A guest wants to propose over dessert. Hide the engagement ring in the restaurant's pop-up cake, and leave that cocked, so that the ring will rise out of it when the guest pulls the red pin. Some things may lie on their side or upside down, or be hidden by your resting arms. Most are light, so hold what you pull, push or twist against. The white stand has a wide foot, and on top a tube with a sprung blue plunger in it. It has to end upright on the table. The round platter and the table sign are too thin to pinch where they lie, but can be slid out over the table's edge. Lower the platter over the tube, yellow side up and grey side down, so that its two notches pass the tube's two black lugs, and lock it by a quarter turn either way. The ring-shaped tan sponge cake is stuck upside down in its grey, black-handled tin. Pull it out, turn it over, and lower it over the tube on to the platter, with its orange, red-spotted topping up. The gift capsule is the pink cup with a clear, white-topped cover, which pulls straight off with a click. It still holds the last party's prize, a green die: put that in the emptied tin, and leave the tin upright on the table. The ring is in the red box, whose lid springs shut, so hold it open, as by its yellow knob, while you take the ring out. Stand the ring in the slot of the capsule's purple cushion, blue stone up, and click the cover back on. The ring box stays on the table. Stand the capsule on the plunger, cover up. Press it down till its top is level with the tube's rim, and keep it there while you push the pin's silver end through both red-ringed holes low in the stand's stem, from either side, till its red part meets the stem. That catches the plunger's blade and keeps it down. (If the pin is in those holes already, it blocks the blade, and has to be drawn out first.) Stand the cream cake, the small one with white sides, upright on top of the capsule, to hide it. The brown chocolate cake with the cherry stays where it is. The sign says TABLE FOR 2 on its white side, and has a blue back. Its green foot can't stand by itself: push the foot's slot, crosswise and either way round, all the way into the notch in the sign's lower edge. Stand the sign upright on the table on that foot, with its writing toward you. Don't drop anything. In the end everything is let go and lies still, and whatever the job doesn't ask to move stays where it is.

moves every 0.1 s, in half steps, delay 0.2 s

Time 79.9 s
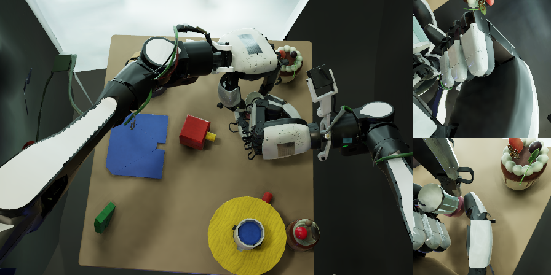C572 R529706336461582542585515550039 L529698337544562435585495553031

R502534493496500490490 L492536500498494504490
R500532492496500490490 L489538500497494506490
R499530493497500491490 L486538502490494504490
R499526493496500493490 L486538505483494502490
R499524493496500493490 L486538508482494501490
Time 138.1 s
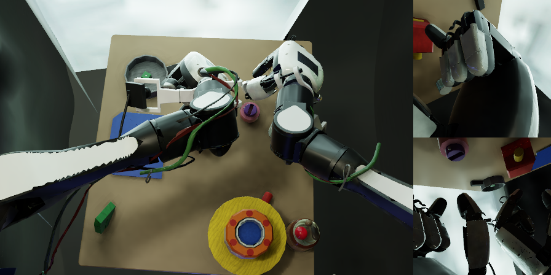C572 R535695344424539551440486422017 L501693323500595468520531593035

R620514494506514503500 L565562473512520510500
R571508500504508502500 L535542481505510506500
R531506498 L513518491
R507500499 L504500499
L501496504
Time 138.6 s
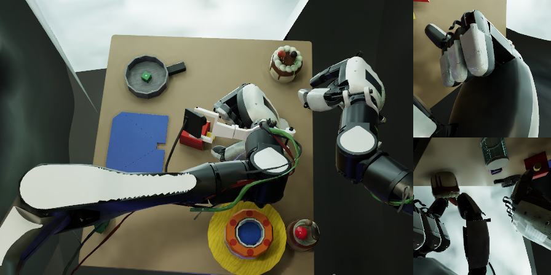C572 R557697342428535560433487427017 L515703318490597477532524592035

L500498503
L500498503
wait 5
L487512501500502500500
L474524502
L465534500499504501500
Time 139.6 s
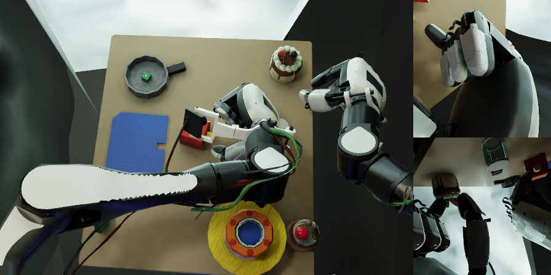C572 R556697342428534560433487427017 L515703319491597479531523592035

L460540499
L473528498
L487512498
L496504498
hold
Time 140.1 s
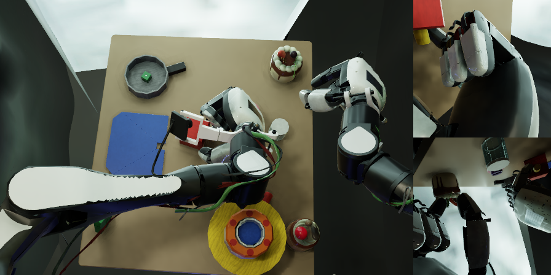C572 R556697342428534560433487427017 L509709319490597478532524592035

hold
L499502499500502500467
L499502499500502500467
L499502499500502500480
L499502499500500500491
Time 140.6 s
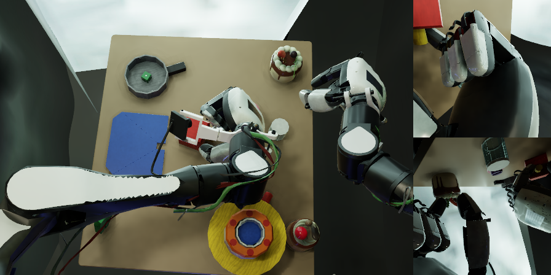C572 R556697342428534560433487427017 L509709319490597479533523591014

L499502499500500500491
L500500500500500500491
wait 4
L499492501491498487491
L497486503482496475491
L493478507480492467491
L490476510481490465491
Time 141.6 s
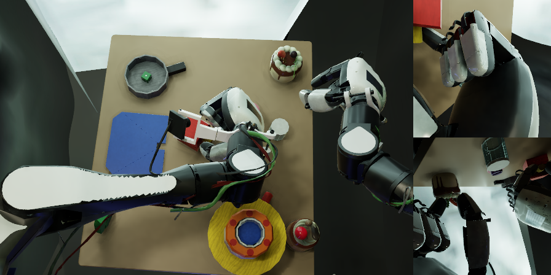C572 R556697342428534560433487427017 L509708319497596474534526590013

L488478511483492467491
L487478512483492467491
L484478512483492467491
L483478514483490467491
L480480513483490467491
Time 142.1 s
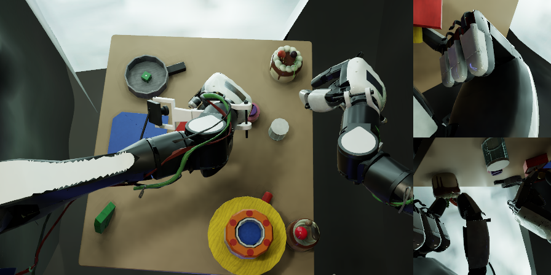C572 R556697342428534560433487427017 L508703320525588459538530588013

L480482513483490467491
L478482515484490465491
L477484516484490465491
L474486516486492467491
L475488518486494467491
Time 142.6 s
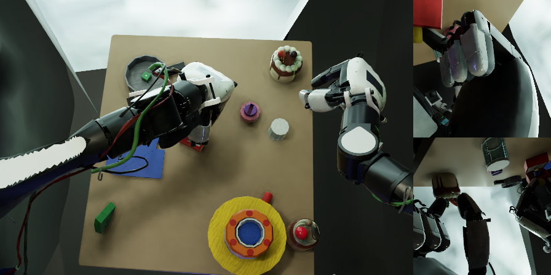C572 R556697342428534560433487427017 L506699321552567447543532584013

L475490518487494471491
L477492516488494476491
L478494515491496478491
L478496515491496478491
L480498516491494481491
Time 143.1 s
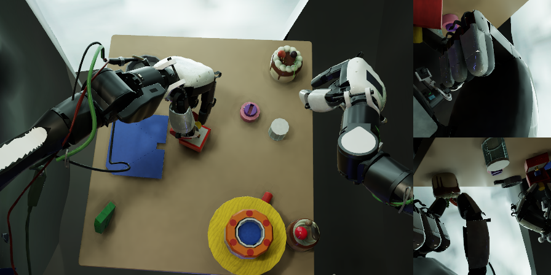C572 R556697342428534560433487427017 L503697323565549441550531581013

L481498515491494481491
L483498514491496481491
L480500513489496483491
L480502513489496480491
L478502515488498476491
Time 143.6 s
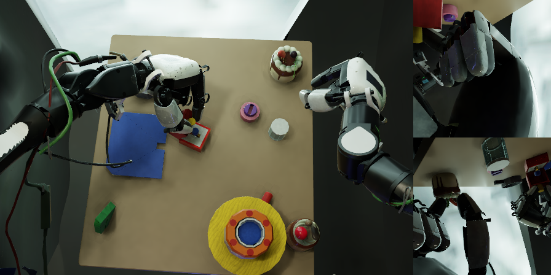C572 R556697342428534560433487427018 L500695324573531439554529579013

L477502513485498475491
L477504513487498477491
L483506511491498481491
L485506511489498480491
L486506508488500478491
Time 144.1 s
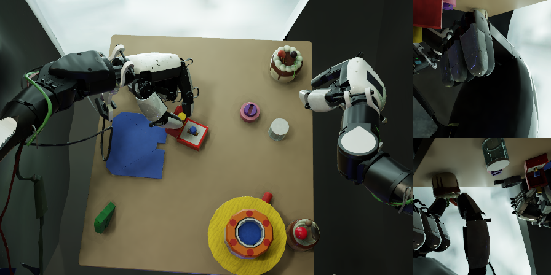C572 R556697342428534560433487427018 L495695326578508438559524577013

L487508509489500480491
L493508507496500490491
L500506503
L501504501
L503504500
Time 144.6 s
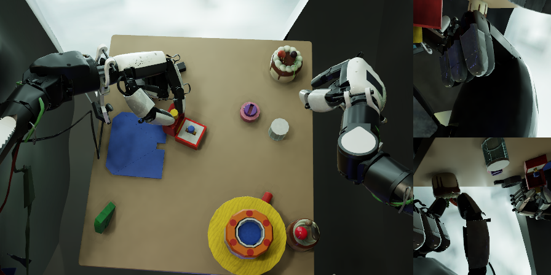C572 R556697342428534560433487427018 L493695328578494438562521576013

L503502500
L503502500
L501502501
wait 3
R472500493496496493510
R443498485492494486510
R400492475491490484509
R371490467491484481507
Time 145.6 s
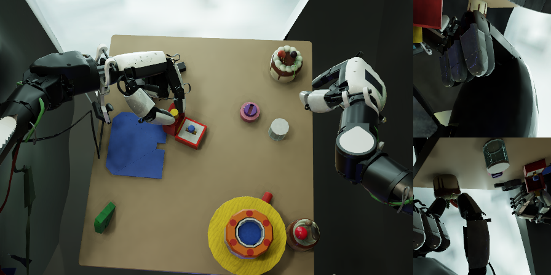C572 R553697340430543557433490426021 L493695328578494438562521576013

R357492464491482481506
R353494462491482481505
R356498459491484481505
R356500457494484481500
R361506457495486483500
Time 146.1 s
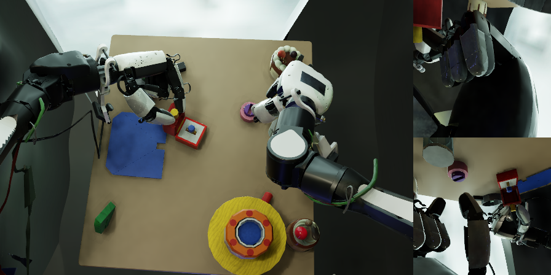C572 R528696333434559546440496420023 L493695328578494438562521576013

R366512456496486484500
R388516465496490487500
R408520471496492490500
R444514484497496494500
R475508493
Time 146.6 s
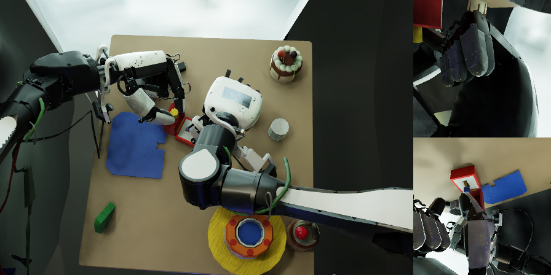C572 R502699325439569538447500415023 L493695328578494438562521576013

R494502500
hold
hold
hold
hold
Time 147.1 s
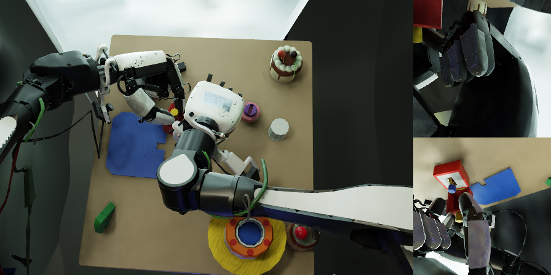C572 R500699324439570538447500415023 L493695328578494438562521576013

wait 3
R499512501
R497524503
R494532503
R493534501500502500500
R493534501
R493534501
R494522500
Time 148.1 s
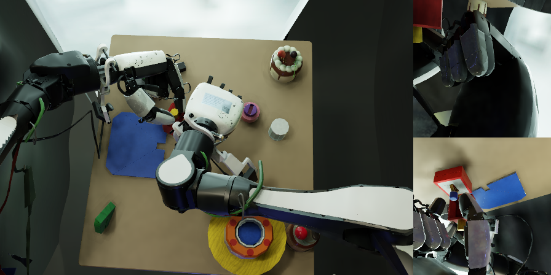C572 R499705326440570540446501416023 L493695328578494438562521576013

R496510498
R496502498
hold
hold
hold
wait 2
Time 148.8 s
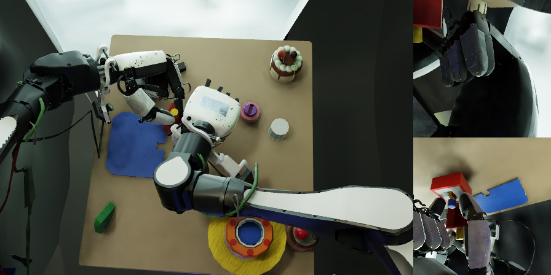C572 R498707326440570539446501416023 L493695328578494438562521576013

hold
hold
R503502500500500500474
R501502499500500500474
R501500499500500500485
R501500499500500500494
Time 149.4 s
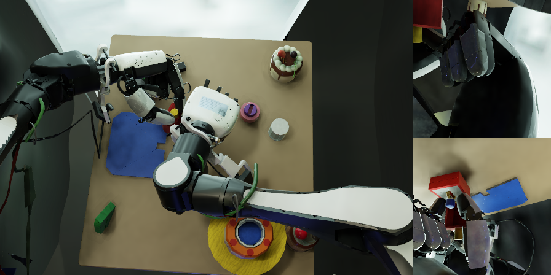C572 R498708325440569539446501416011 L493695328578494438562521576013

R501500501500500500494
R500500500500500500494
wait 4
R501488499
R503476497
R513460496
R523452492
R534460504501486501494
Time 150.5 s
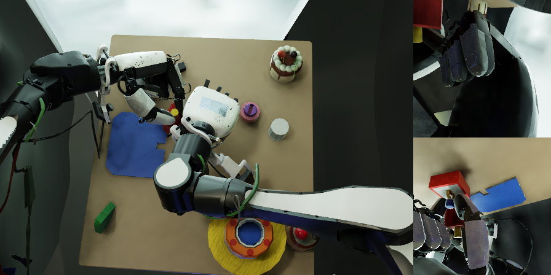C572 R499704324440570538447501415010 L493695328578494438562521576013

R545470519503472503494
R555484536503460503494
R565490546503454503494
R566494550503450506494
R570496549501450504494
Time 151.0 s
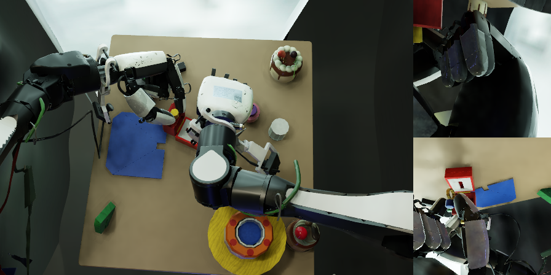C572 R505699328430568521472501404010 L493695328578494438562521576013

R572496548501450504494
R571494546501450504494
R575494542501450501494
R575494539501450501494
R574494535501450501494
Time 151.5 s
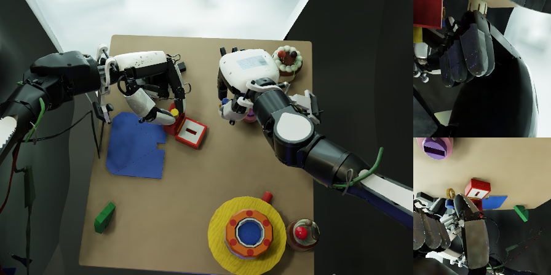C572 R517699337426566486519501402010 L493695328578494438562521576013

R572496531503450500494
R568494526500450500494
R566494521501448499494
R557492515503446497494
R552492512503450497494
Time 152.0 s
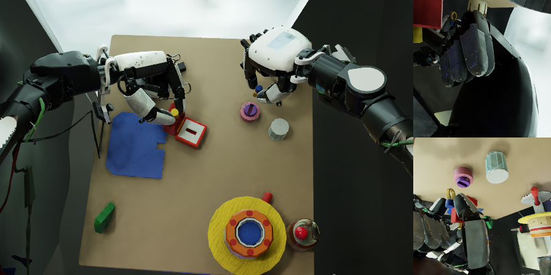C572 R535698342443567453564501424010 L493695328578494438562521576013

R541492509503458497494
R531492504503466497494
R510494502501480499494
R493496504500494500494
R487496504
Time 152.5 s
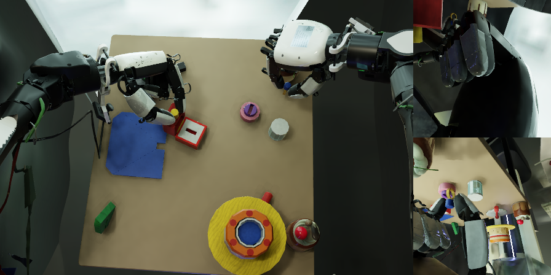C572 R545697342460570440583500444010 L493695328578494438562521576013

R491496503
R497496503
R499496501
hold
hold
hold
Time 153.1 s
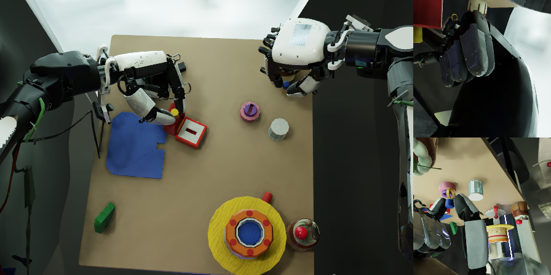C572 R543697342460569440583500445010 L493695328578494438562521576013

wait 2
L509500497505500514492
L516500493513500529492
L519498491519500535492
L519500491519500535492
L516500491516500532492
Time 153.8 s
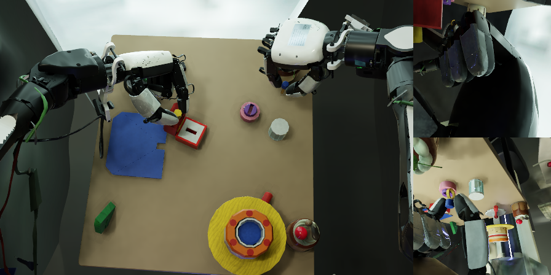C572 R543697342460569440583500445010 L495695327578509438558526577013

L515502489516502529492
L512504489515504525492
L512504489512504522492
L510504490511504520492
L509504489512504522492
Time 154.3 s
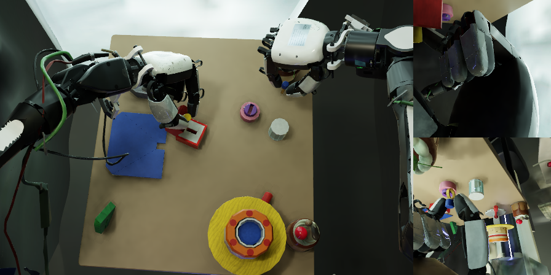C572 R543697342460569440583500445010 L499696326574534442550530581013

L510506488511504523492
L512506486509504524492
L515506484509504527492
L516508482509502530492
L518510481510502534492
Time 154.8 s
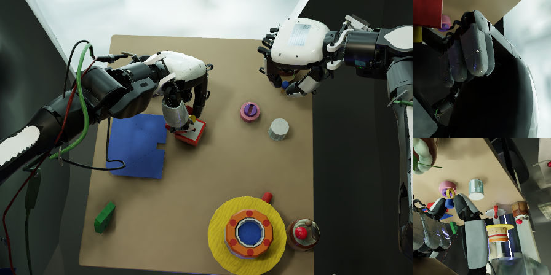C572 R543697342460569440583500445010 L501697325565555447545529584013

L518510481511502536492
L519512479510500537492
L522512480511498536492
L522514480511498536492
L522516480511498536492
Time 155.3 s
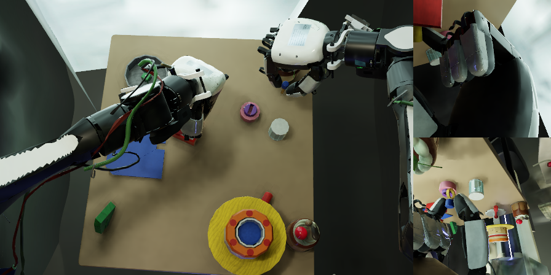C572 R543697342460569440583500445010 L504701324543579456536530588013

L523516481511498536492
L523518481511498536492
L519512482505498520492
L518510484505498517492
L512510489508496520492
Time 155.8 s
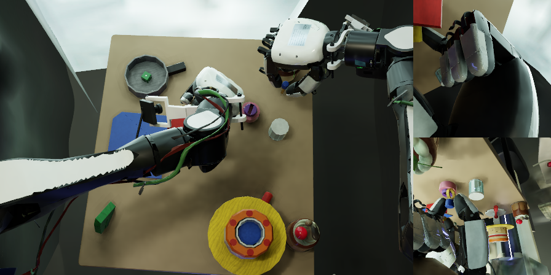C572 R543697342460569440583500445010 L506705322518592466528528592013

L507510493508496523492
L506512492508496523492
L506512492509496524492
L506512492509496524492
L506508492505496514492
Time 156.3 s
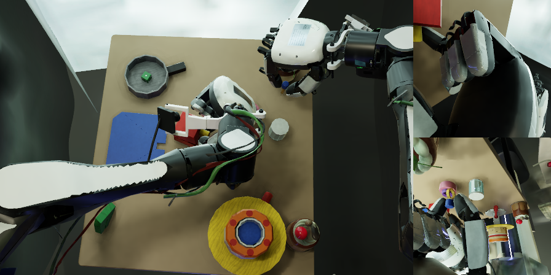C572 R543697342460569440583500445010 L508708321499597475523525594013

L504502493501496504492
L502498493
L499498496
L497498497
L497496497
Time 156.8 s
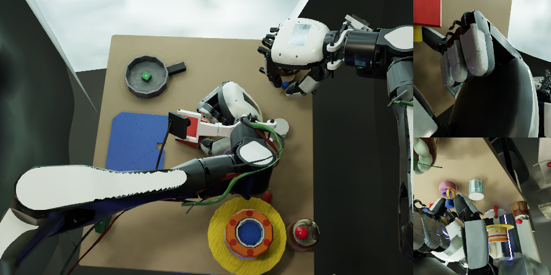C572 R543697342460569440583500445010 L509709321495597477523524594013

L497496497
hold
hold
hold
hold
hold
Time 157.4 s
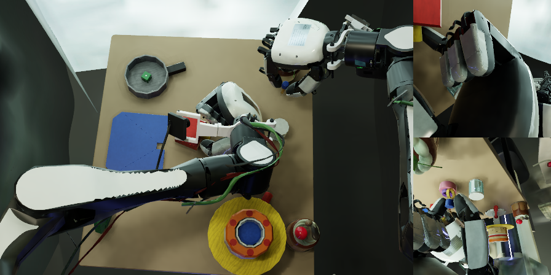C572 R543697342460569440583500445010 L508709320496597476521524595013

hold
L500500500500500500524
L500500500500500500524
L500500500500500500517
L500502500500500500511
L501502499500500500507
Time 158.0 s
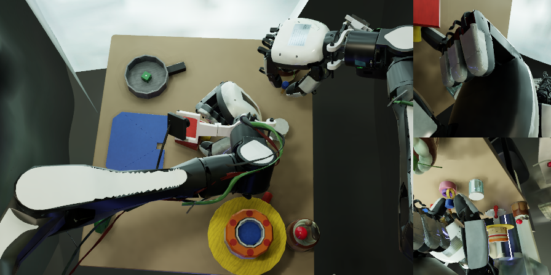C572 R543697342460569440583500445010 L508708320496597476520524595023

L501502499500500500506
L501502499500500500505
L500502500500500500505
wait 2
L514484501
L530470502
R492500500 L530454502499502496500
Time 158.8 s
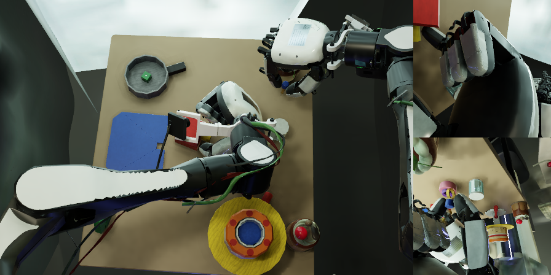C572 R543697342460569440583500445010 L509707320495597476520525595026

R485498498 L523446498499502493500
R471494489501498499494 L482438495499504482500
R464492482500498497494 L444434492500506473500
R457490474499494499494 L401422496498506466500
R456488470499492499494 L375414501497504465500
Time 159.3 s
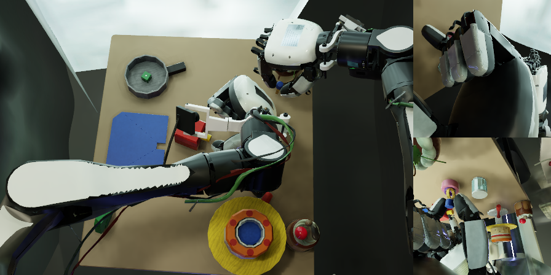C572 R538696341461570440583499444010 L512696318505596474528524593026

R456492473497494500494 L373412498498500463500
R456494476497494500494 L376414493500500462500
R471504486 L400430492502498470500
R481514491 L419448496504496477500
R492526497 L452472498502496487500
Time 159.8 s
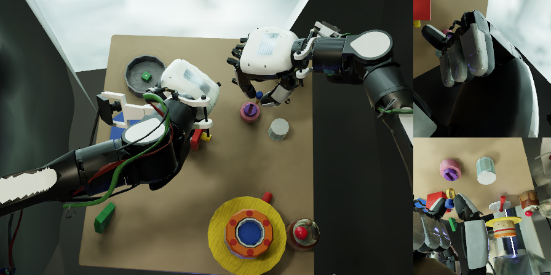C572 R529695335464569437586497449010 L489678316529591471538517591026

R497536497 L482488498500498494500
R499532496 L494498500
R499524496
R499512499
R499506499
